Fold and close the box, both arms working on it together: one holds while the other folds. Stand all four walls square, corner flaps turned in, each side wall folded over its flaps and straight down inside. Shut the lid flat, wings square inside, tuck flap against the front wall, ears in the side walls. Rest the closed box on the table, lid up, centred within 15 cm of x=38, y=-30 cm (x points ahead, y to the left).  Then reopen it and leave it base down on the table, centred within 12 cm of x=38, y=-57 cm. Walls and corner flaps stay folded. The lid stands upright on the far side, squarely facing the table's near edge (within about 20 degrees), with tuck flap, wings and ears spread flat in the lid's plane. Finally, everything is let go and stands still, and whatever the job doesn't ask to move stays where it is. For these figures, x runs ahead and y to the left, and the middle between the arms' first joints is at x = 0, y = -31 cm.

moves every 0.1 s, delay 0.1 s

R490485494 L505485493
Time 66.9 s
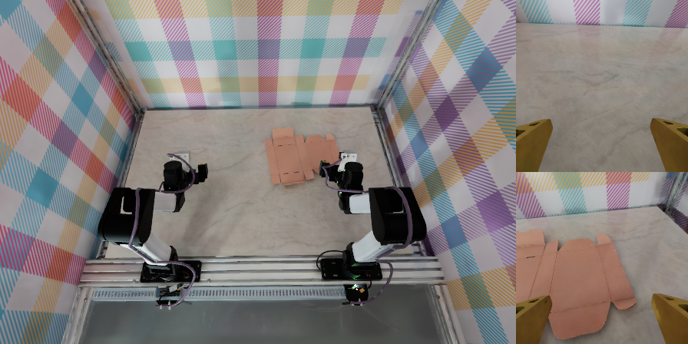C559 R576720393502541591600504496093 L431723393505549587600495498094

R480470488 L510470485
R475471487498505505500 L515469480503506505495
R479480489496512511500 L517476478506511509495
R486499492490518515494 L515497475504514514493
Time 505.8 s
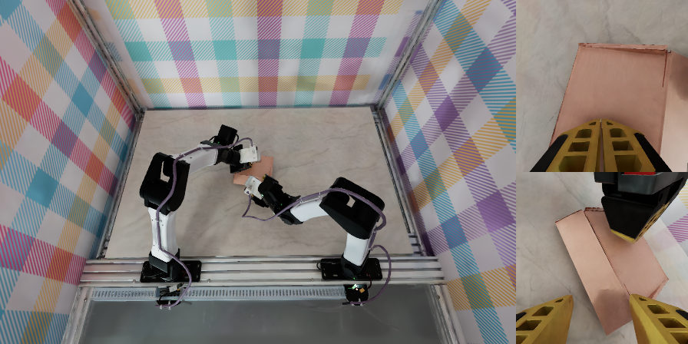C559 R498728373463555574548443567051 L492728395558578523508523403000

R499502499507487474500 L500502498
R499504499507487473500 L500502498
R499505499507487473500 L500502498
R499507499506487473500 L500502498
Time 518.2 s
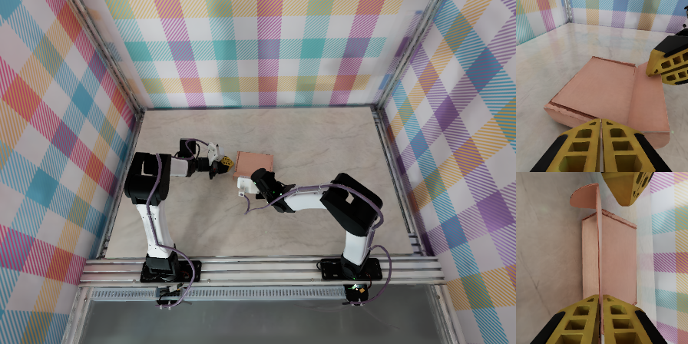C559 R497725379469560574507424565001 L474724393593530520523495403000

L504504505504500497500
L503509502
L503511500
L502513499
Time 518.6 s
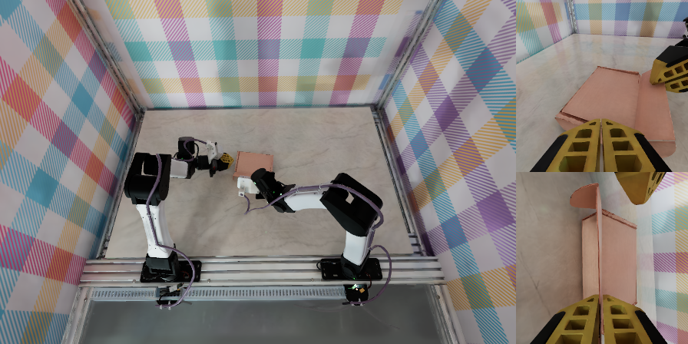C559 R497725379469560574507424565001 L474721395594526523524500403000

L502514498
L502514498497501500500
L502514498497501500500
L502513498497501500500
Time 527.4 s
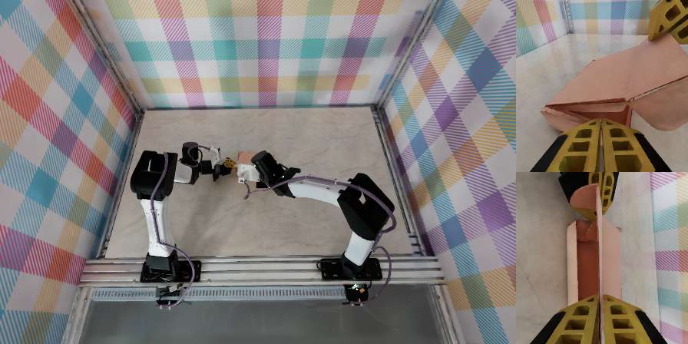C559 R498713383469569566509433574001 L476727393595523521522501402000

R501481512484499502500 L499502500
R501490510479499503500 L500503500
R501500508476499502500 L499503500
R501510508474498501500 L499504502
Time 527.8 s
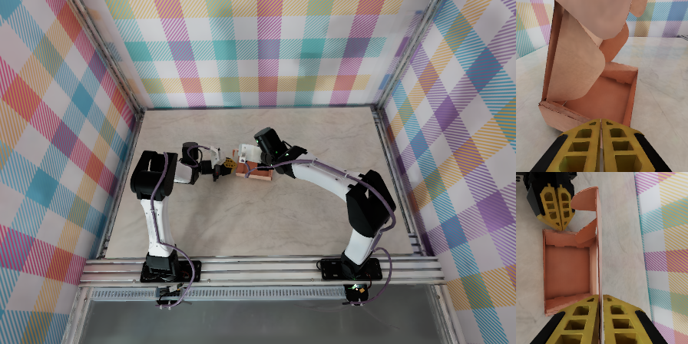C559 R499699391467572561512439578001 L477726393596522520520501402000

R501513507473498501500 L498504502
R500516502476499501500 L499504502
R499519496480499500500 L499504502
R498520492483499500500 L499504502
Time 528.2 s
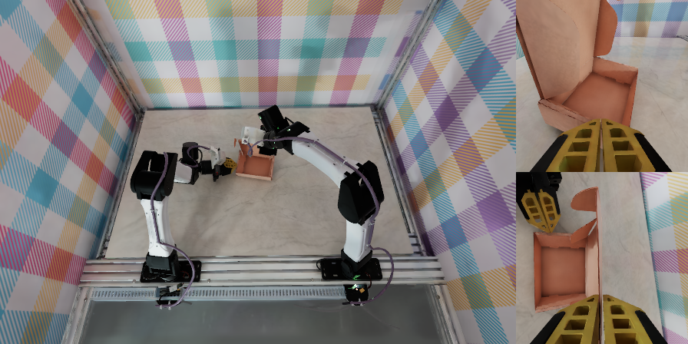C559 R500695399465579549514452587001 L477726393596522519520501402000

R499519494485499499500 L498504502499498502500
R499519498486499499500 L498504503498498502500
R500519499487500499500 L498504503499498502500
R499519496489500499500 L499504503499498502500
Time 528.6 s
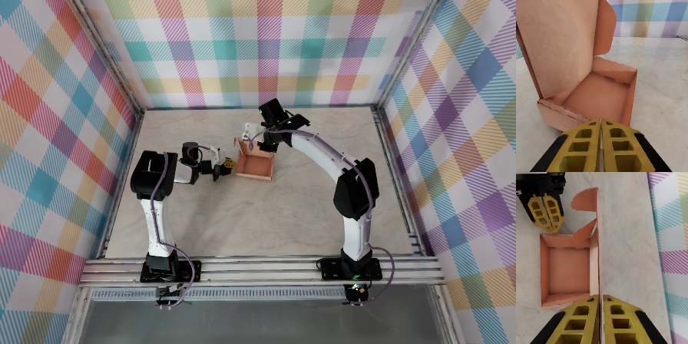C559 R500695400464583543514460590001 L477726393596522519520501402000

R499520494490500499500 L499504503499498502500
R499520493491500499500 L499504503499498502500
R499521494492500498500 L498504503499498502500
R499521494492500498500 L498504503499498502500
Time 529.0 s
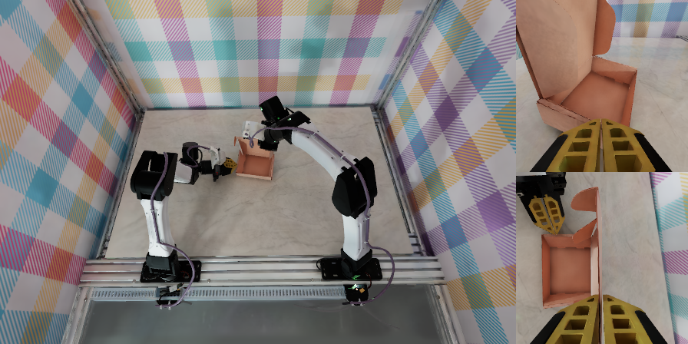C559 R500694400463583541514461591001 L477726393596522519520501402000

R499521494492500498500 L498504503499498502500
R499520494493500498500 L499504503499498502500
R499518495494500498500 L499504502
R501512495496500499500 L499503501
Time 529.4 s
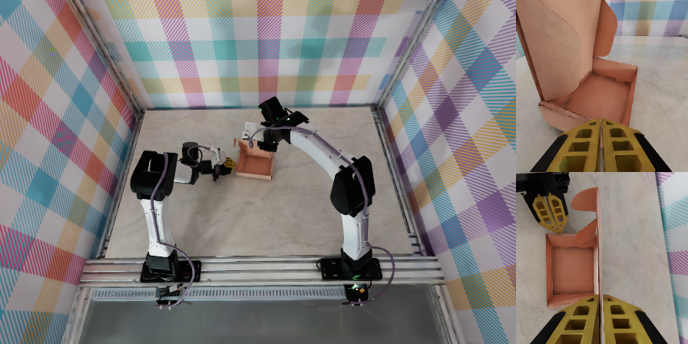C559 R500697399463585538513464592001 L477727393595523521521501402000

R501507496497501499500 L499502500
R502504497
R502503498
R501503499
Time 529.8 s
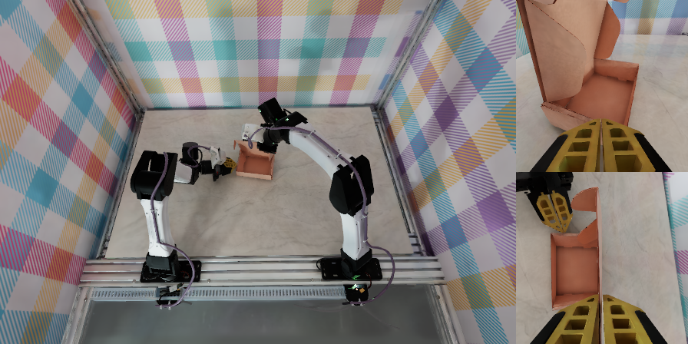C559 R500699399463586536514467593001 L476727394595524522522501403000

R501503499
R501502500 L501495501
L502490501504502498500
L502489502505502498500
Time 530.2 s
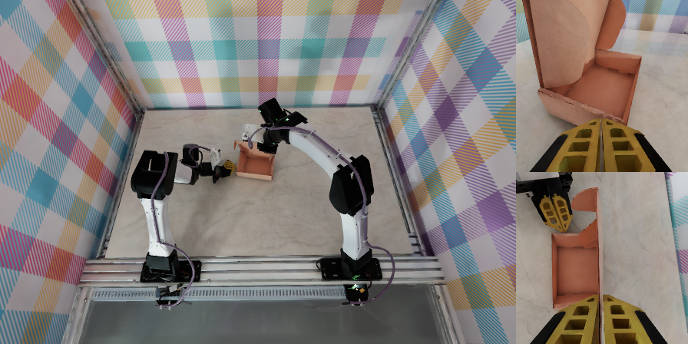C559 R500699398464586535514468594001 L476731393594527522524496403000

L502489502505502498500
L502489502505502498500
L502489502505502498500
L501489502505501498500
L501490502504501498500
L501491501503501498500
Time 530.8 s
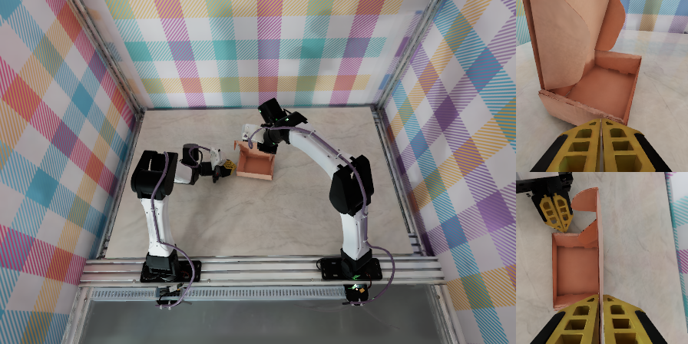C559 R500699398464586535514468594001 L476730393594526522524498403000

L501493500
L501495500
L500496500
L500497500
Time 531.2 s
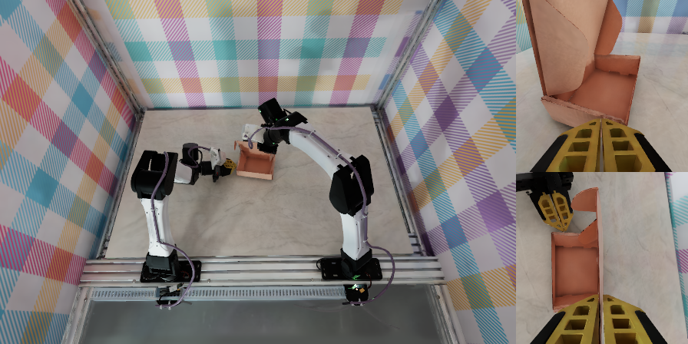C559 R500699398464586535514467594001 L476729393595524522522500403000

L500498500
hold
hold
hold
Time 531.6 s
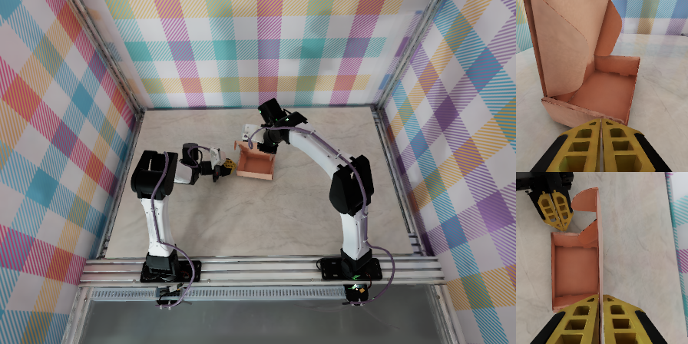C559 R500699398464586535514468594001 L476728393595524521522499402000

hold
hold
hold
L499502500
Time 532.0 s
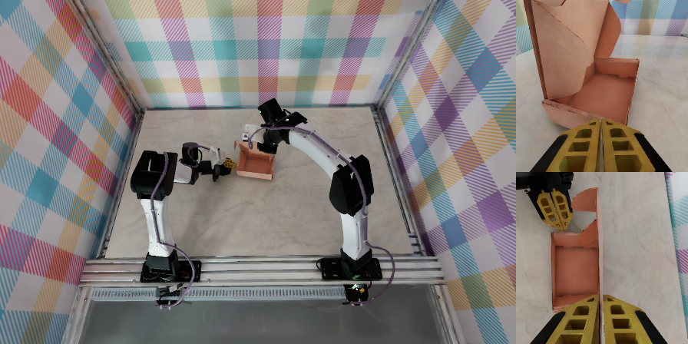C559 R500699399464586535514467594001 L476728393595524521522499402000

L499502500
R501500505498500500500 L500504500
R502498510496500500500 L501506500
R503496517495500501500 L501507501
R504496521493500502500 L501508500
R504498520492500502500 L501509499
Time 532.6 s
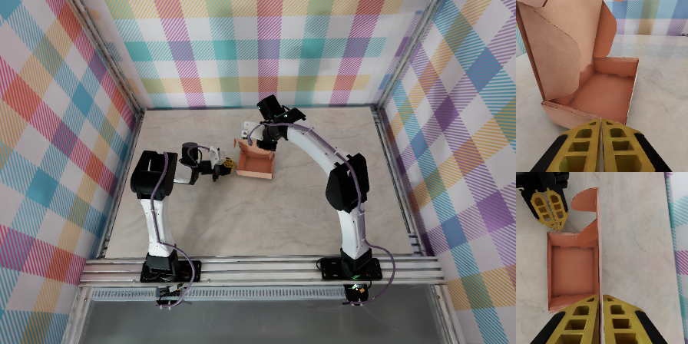C559 R500698402465587535513468594001 L476727394595523522522500403000

R503501515491499502500 L501510499
R503502505492499502500 L501510499
R501503498491499502500 L501510498
R501503497491499502500 L501510498
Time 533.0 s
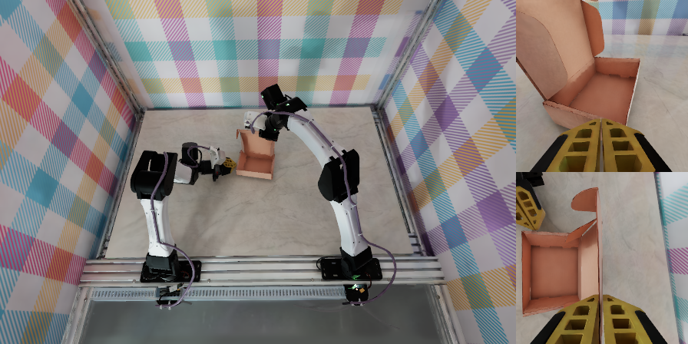C559 R502698411465587534514469594001 L476727394595523522523501403000

R501503500492499502500 L501510498
R502504499492499502500 L501509499
R501504497492499502500 L501509499
R501504497492499502500 L501509499
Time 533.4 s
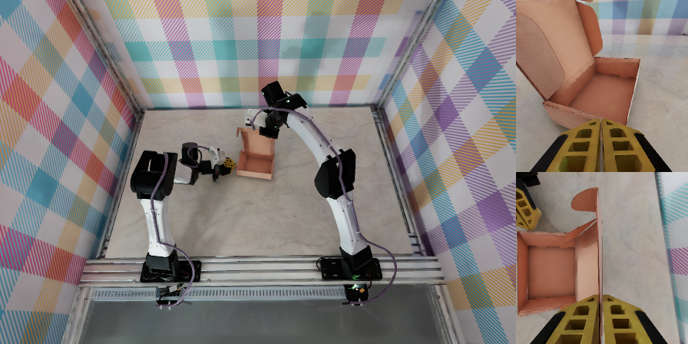C559 R502698414464588532514472595001 L476728394595523522523501403000

R501505497492499502500 L501508499
R501504495492499502500 L501505500
R501504492492499502500 L501503499
R501503490493499502500 L501503499
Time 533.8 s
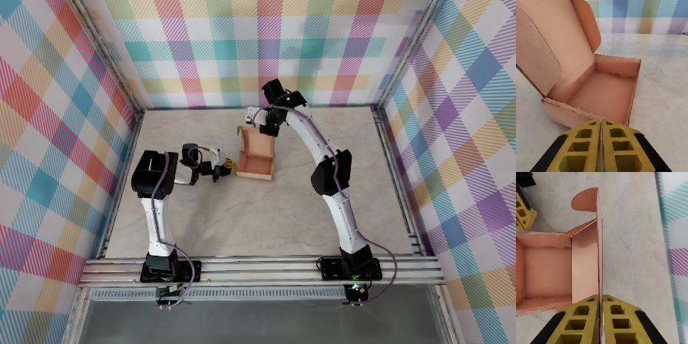C559 R502699416464588531514473595001 L476729394595523522523500403000

R500502489493499502500 L501503499
R500502489493499502500 L501502499
R500502489493499502500 L501502499
R500503490494500502500
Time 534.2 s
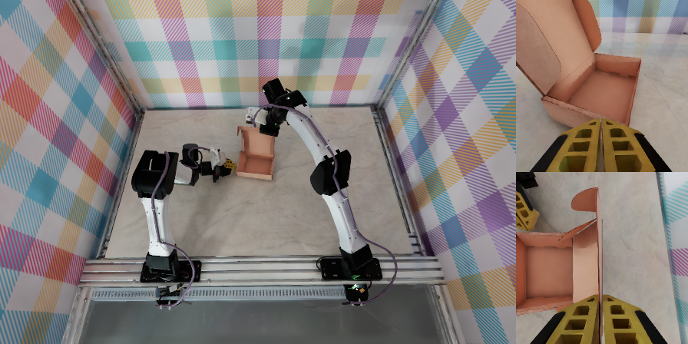C559 R502699416464588529514474596001 L476729394595524522523500403000

R500503493495500501500
R500503494496500500500
R499503495
R500504497
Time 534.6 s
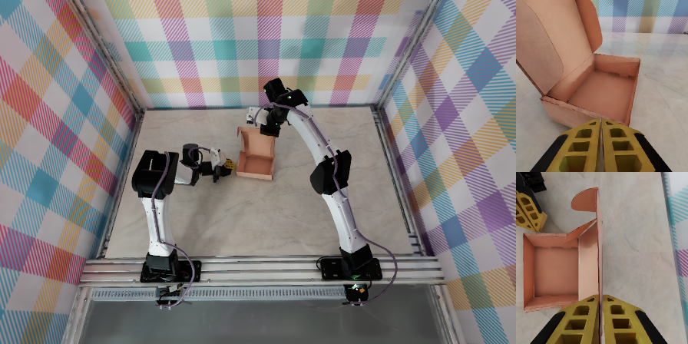C559 R502699414462589526514478597001 L476729394595524522523500403000

R500504499
R499503499
R499503500
R500503500
R500503500
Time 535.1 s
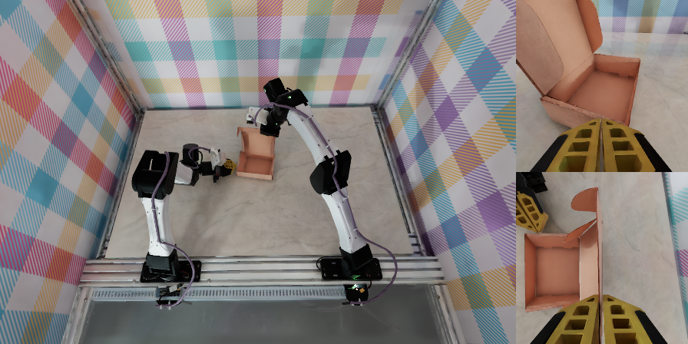C559 R502699414462589526514478597001 L476729394595524522523500403000

R500503499
R500503500
R500502499 L494500501
R500501499 L488500502
L484494500498496503500
L482486500499492506500
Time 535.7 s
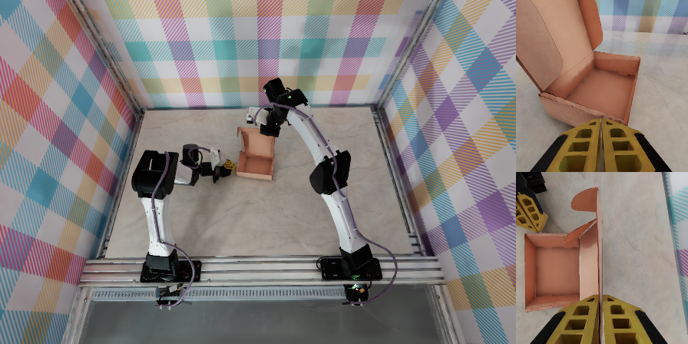C559 R502699414462589525514479597001 L476731393594525522523497403000

L481477500500489509500
L479468502502487510500
R501497500 L483470508503482510514
R502495501503499499500 L487479509501478509507
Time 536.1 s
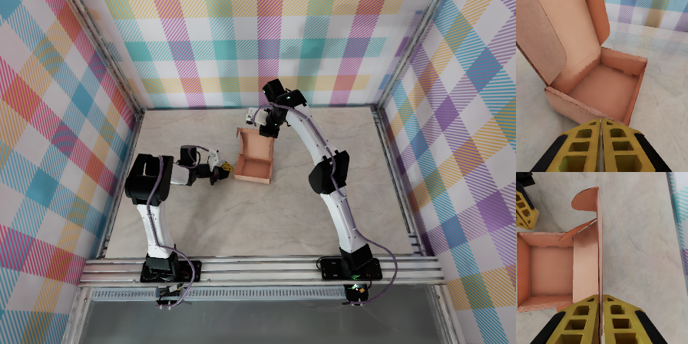C559 R502700414462589523515481597001 L473728390590534527531492405001

R503493502504499499500 L490487510498474509506
R504493503504499499500 L494485514499472508500
R504490503504500500500 L495478519503471507505
R504485504505500500500 L493473523505470506500
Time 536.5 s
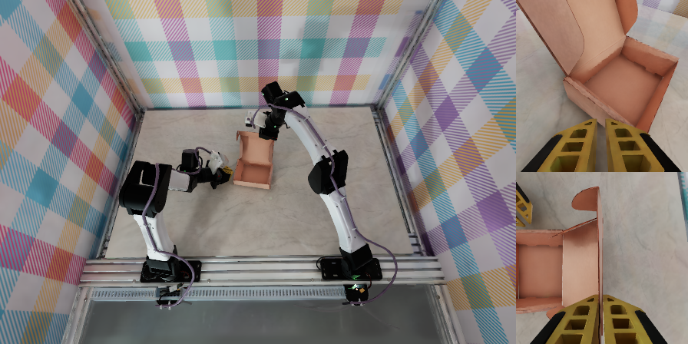C559 R501703412463591521514483598001 L473730387579548539550487415008

R503486504505500501500 L491472524505469506506
R503486504505500501500 L492471523504469506500
R503486504504501501500 L492472522504469506506
R502487505504501501500 L490474519502469506500
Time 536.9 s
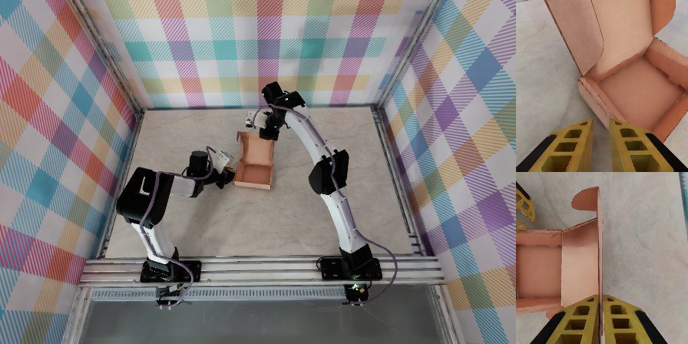C559 R502702412464591521512482598001 L474729389560558555573490432016

R500489505503501502500 L489476517501468506507
R499490504503501502500 L490476516500469505505
R498491504502501503500 L492476517500469505506
R497493503502501503500 L494476516500469505500
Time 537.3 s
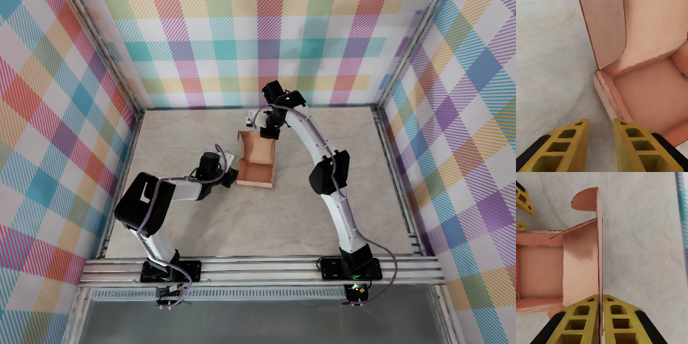C559 R503701412464591522512480597001 L473729390540565564587495451023

R497493503501501503500 L494476514500469505506
R496495502501501503500 L494477513499470505505
R496496502 L496481515500477503509
R498505498 L496485520502483501507
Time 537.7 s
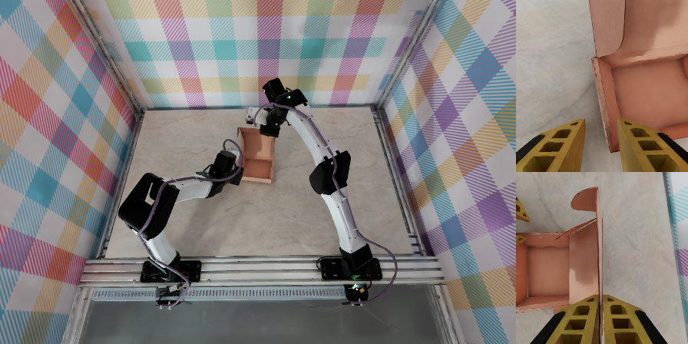C559 R502698414462589526514477596001 L476727390520571567596499472031

R500509496497499499500 L495490521503488501500
R502510496497499498500 L496489519504491500500
R502508496497499498500 L500484520506494499506
R502507497 L503480521507495498506
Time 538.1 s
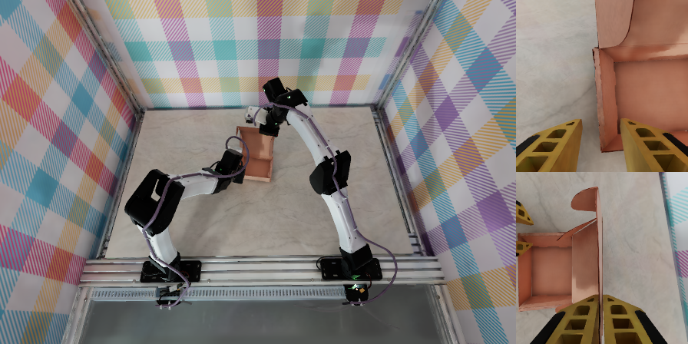C559 R502698414461588526514478596001 L476729391512575565598502480038

R502505497 L505481523507495498500
R502505497 L506482523507496498500
R502505497 L506483522507496498500
R501505498 L503481520507496498500
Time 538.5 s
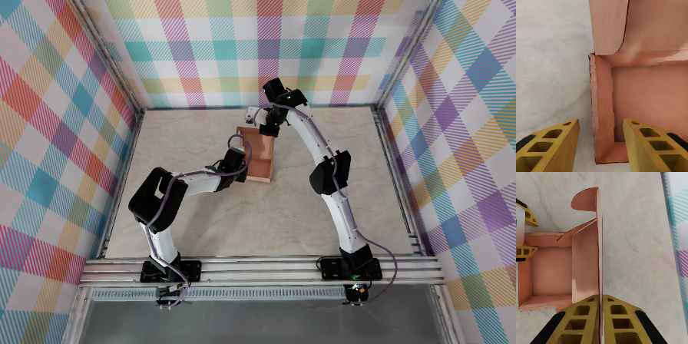C559 R502698414462589526514478597001 L477730392512576564598501481041

R500504499 L501480519507496498500
R500503500 L500479519508496498500
R500506501 L499479519508496498500
R500510501 L499479519508496498500
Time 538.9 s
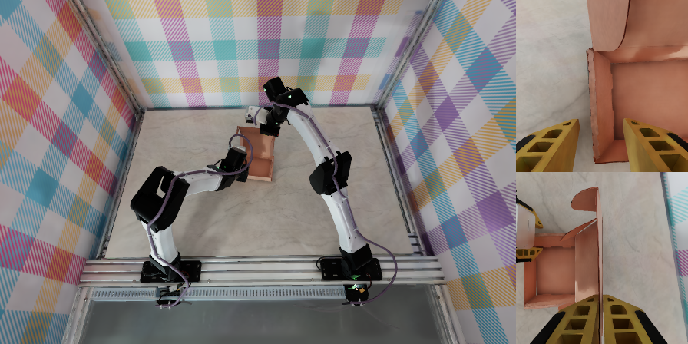C559 R502696413462589526514478597001 L478730393511576564598501481041

R499511501 L499479519508496498500
R499510501 L499481517507496498500
R500510501 L499487512505497499500
R500507501 L499492508504498499500
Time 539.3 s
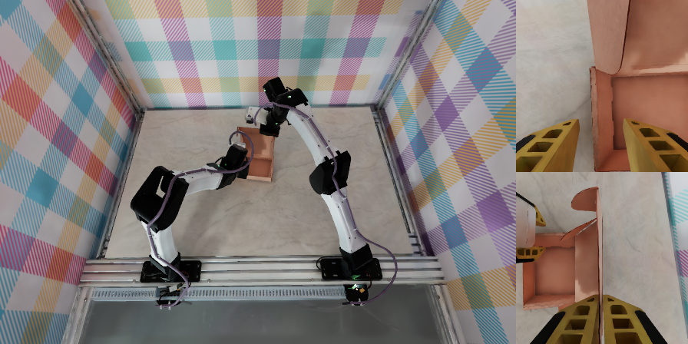C559 R502699413462589524513479597001 L479726396510573567599502483041

L499495505503499499500
L500496504
L499497502
L499498501
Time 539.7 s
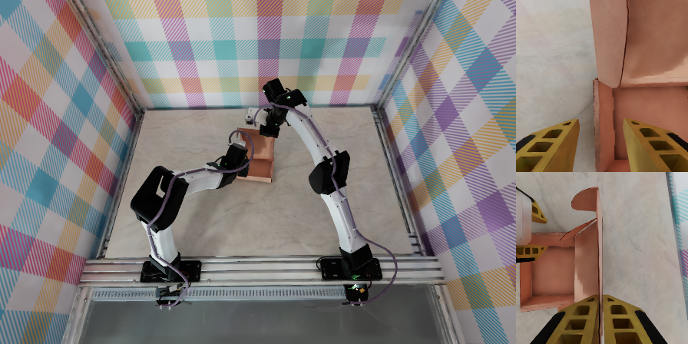C559 R502699413462589524513479597001 L479725397510572569599502484041

hold
hold
hold
hold
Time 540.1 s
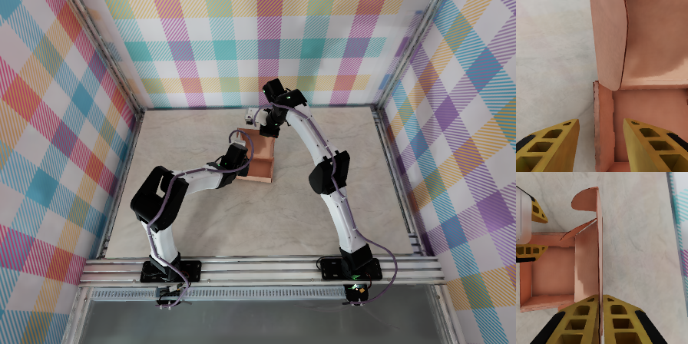C559 R502699413463590524513480597001 L479725397510571569599501484041

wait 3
L500504500499499500500
L500508501498498500500
L501511502497497500494
L501515503496497501494
L501516504496497501492
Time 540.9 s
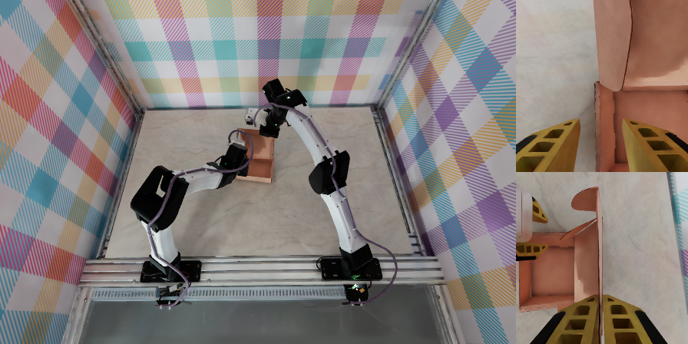C559 R502699413462590524513480597001 L479726397510572569599501485038

L500515503496498501495
L499514502496498501493
L499514502496499501495
L499514502496499501493
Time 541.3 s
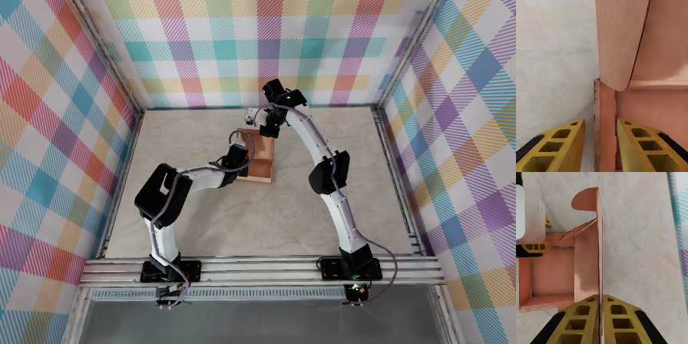C559 R502699413462590524513480597001 L478729398509573567599501487029

L499515501495500501495
L500512501496500501500
L501510500496500500500
L502508499497501500500
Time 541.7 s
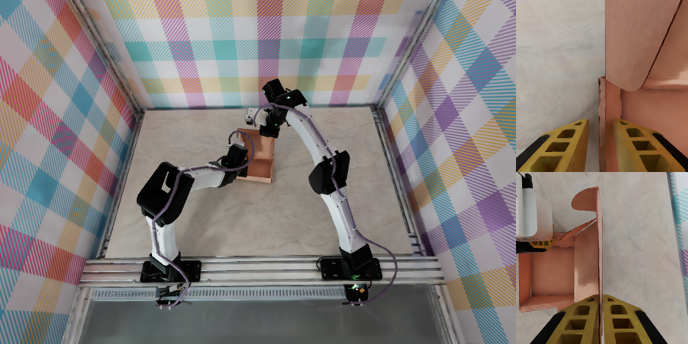C559 R502699413462590524513480597001 L477731399507574566599501488023

L501508499497501500492
L501509499497501500492
L501509499497501500500
L502509499497501500500
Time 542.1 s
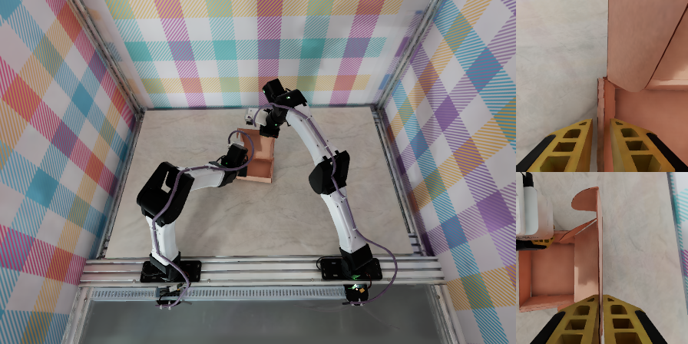C559 R502700413462590524513480597001 L477731399507574566599501488015

L503509498497501500500
L503509498497501500500
L503507499497501500500
L503504499
